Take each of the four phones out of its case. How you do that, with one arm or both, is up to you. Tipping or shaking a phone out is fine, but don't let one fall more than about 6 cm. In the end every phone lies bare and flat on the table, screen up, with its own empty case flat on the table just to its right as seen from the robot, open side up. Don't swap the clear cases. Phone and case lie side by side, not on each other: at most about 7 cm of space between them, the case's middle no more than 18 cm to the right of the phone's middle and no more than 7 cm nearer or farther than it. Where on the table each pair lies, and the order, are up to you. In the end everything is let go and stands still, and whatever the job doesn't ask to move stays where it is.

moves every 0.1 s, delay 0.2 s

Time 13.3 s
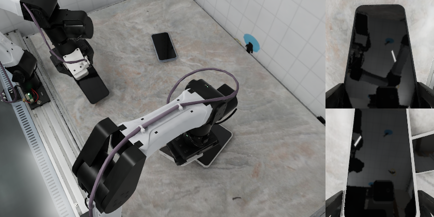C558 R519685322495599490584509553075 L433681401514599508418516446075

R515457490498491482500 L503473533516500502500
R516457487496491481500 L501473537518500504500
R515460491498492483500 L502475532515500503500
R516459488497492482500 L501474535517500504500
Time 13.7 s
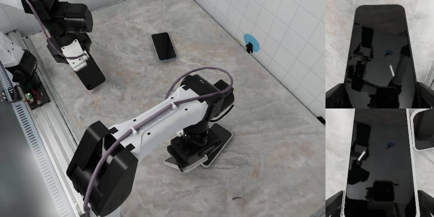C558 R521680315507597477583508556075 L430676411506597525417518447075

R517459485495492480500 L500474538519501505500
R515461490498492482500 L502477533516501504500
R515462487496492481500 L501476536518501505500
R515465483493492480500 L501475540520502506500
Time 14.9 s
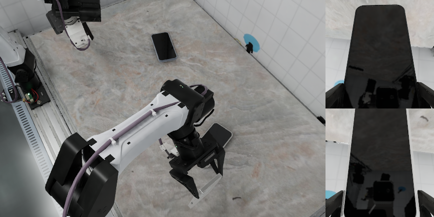C558 R528669296546568442575505566075 L423666442479569569411515458075

R517479488487493473500 L508493540527505514500
R515483491487492473500 L509496536526506515500
R513487492486492474500 L509498534526506515500
R506496498490493480500 L507504524520506515500
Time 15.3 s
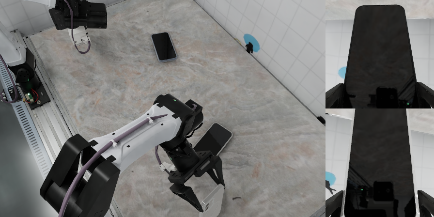C558 R530670289558546433571510569075 L421668451470549582407504463075

R500504504494495486500 L507509516516505515500
R493512515499497492500 L510514499509504510500
R486517521503499496500 L513518486505503505500
R484513519504500498500 L513515481503501500500
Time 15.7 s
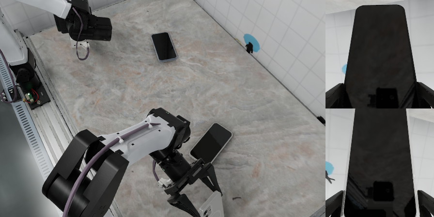C558 R528675288566531432568514572075 L420675455465534587406488467075

R482515519507503499500 L512516476502500498500
R481518520510504499500 L511519474500497495500
R482518520510504499500 L512517475500497495500
R483522523517506502500 L514519476496496490500
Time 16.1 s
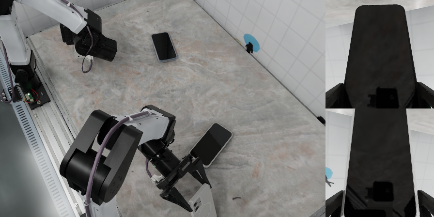C558 R523682294569529434565514575075 L424682448467533589405487470075

R482528527525508505500 L516523475491494486500
R485533528530509509500 L518529476486494482500
R487538530533508511500 L520534477482494480500
R491541530535508513500 L521537481480494480500
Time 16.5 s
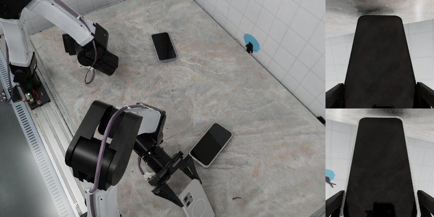C558 R518685298569532435565513575075 L426687441468538587405489470075

R493545532538508515500 L522540483477494477500
R495547532539507516500 L524543485476495476500
R497549532538506517500 L523542487475496478500
R499544531535504518500 L523539488475497480500
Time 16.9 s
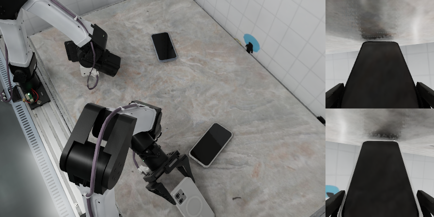C558 R514693301561550439568507573075 L427695437470555578406494467075

R499537529532502519500 L522537489474498482500
R499531527530500519500 L522533489475499483500
R499527526528499518500 L521529489476500484500
R499521525524498515500 L521523490480501486500
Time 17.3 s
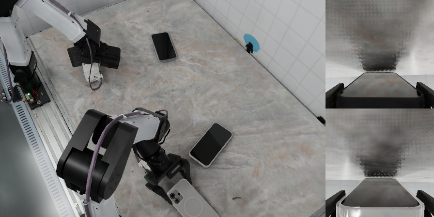C558 R513705303549570449572500570075 L429705435475573563407499464075

R499514525520498511517 L520515491486501489517
R499510524517498508517 L519509492490501490517
R500508524515498506510 L518506493493501491511
R500507524514497505500 L517505494494501492500
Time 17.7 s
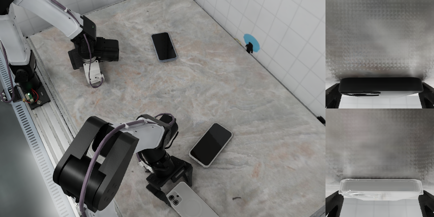C558 R513708303543578455573500569091 L430710434478581555407499464091

R501506523514498505500 L517505494494500492500
R501506523514498505500 L517505494494500492500
R501504519513498506500 L514504495493500493500
R501503516512498506500 L512503497493500493500
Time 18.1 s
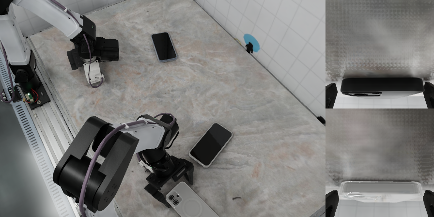C558 R513709303542579455573500569091 L430710434478581555407499464091

R501502514511497507500 L510502497492500494500
R501500511510497507500 L508501498493500495500
R501498509509497507500 L506500499493500496500
R500497507509497507500 L504500499494500497500
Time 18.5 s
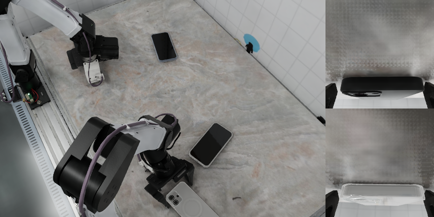C558 R513709303540580456573502568091 L430710435479583552407499464091

R500497507509497507500 L504499499494500497500
R499497509509497506500 L505500497495500496500
R500498511509498505500 L506500497496500496500
R500498512509498505500 L506500497496500496500
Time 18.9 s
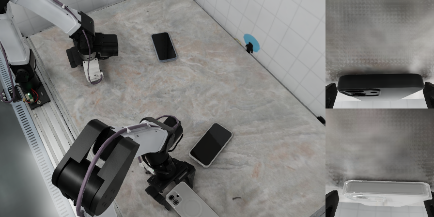C558 R513709301538581456573503568091 L429709435478584550407498464091

R500498512509498505500 L507500497496500496500
R500498512509498505500 L507500497496500496500
R499498512509498505500 L507500497496500496500
R500498512509498505500 L507500497496500496500
R500498512508498504500 L507500497497500496500
